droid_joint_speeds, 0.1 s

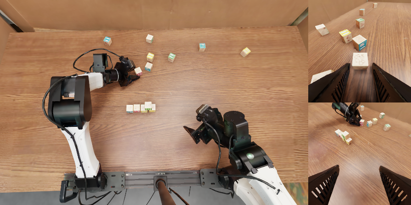R joints 15 41 19 -23 -21 -17, 218 -131 122, 57 51 -64, 66 -75 0, 93. L joints 0 134 76 2 51 49, 487 114 17, 36 -79 -50, -91 -41 0, 46. Camera 66 33 790, 32 -1 -95, -3 -100 0

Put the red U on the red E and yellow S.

[0.00, 0.00, 0.00, 0.00, 0.00, 0.00, 0.00, 0.00, 0.00, 0.00, 0.00, 0.00, 0.00, 0.54]
